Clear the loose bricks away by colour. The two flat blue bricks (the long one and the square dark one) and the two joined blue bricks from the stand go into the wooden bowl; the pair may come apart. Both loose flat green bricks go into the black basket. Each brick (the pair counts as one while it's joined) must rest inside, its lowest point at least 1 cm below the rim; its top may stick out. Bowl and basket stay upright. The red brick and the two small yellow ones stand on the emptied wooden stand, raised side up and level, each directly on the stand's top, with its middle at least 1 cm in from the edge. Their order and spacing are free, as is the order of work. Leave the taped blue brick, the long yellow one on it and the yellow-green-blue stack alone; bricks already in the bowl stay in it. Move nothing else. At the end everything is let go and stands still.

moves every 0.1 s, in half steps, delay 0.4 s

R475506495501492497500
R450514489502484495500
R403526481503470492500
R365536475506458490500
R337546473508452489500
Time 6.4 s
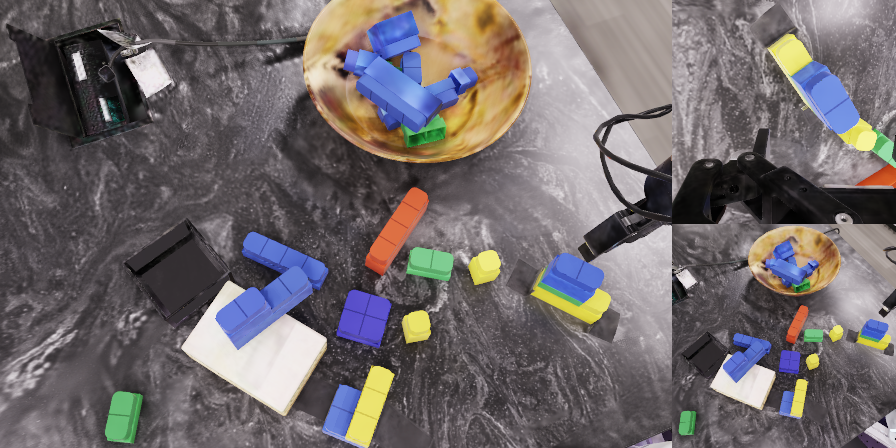C568 R582692322478597492413477456088e627608213

R325552471507448488500
R320556471507448488500
R321558472507448488500
R320558475507448488500
R320556479508448489500
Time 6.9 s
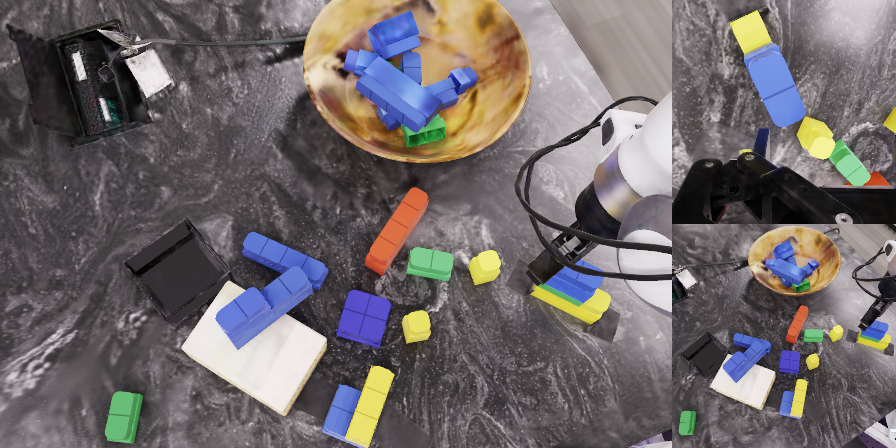C568 R560698316487599492426485435088e627605221

R332554485506454490500
R346552487505458493500
R374546493504466494500
R395540500504470496500
R420532506503476496500
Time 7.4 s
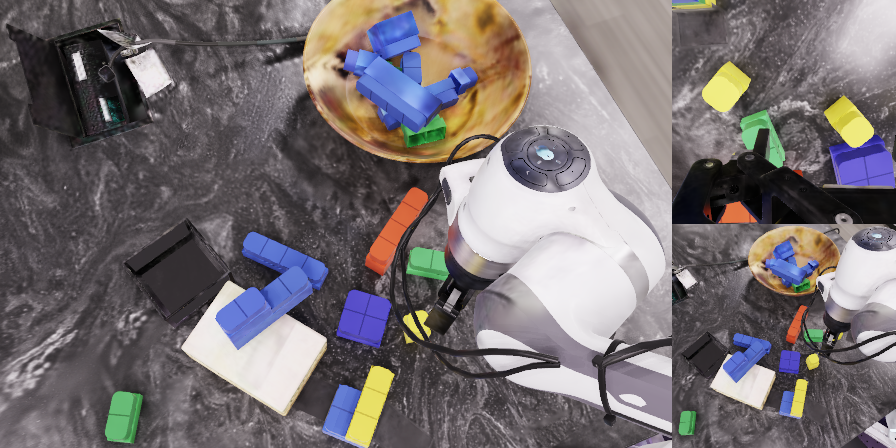C568 R528709308497600497453496412088e615597239

R437526509504482498500
R453522510504486498500
R464520509504490500500
R475512508503492501500
R481504507503494501500
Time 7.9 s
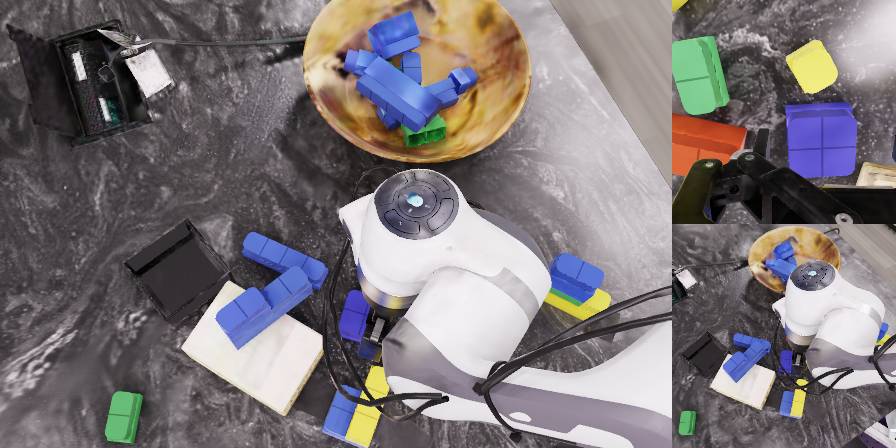C568 R513716306500600498466498406088e602594249

R485498510
R485496510
R487496509
R487496509
R487498506
